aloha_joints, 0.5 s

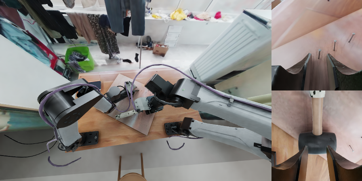R joints 48 75 53 -54 -17 -51, 139 -117 104, -7 37 -93, 98 20 1, 32. L joints -46 125 35 81 16 5, 292 -53 32, 47 -87 -13, -88 -47 -4, 26. Camera 60 5 565, 38 -8 -92, -10 -99 5
[-0.800, 2.176, 0.616, 1.422, 0.277, 0.082, 0.30, 0.843, 1.306, 0.924, -0.950, -0.300, -0.891, 0.37]

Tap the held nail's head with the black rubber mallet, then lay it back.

[-0.763, 2.053, 0.468, 1.495, 0.314, 0.089, 0.30, 0.843, 1.306, 0.924, -0.950, -0.300, -0.891, 0.37]
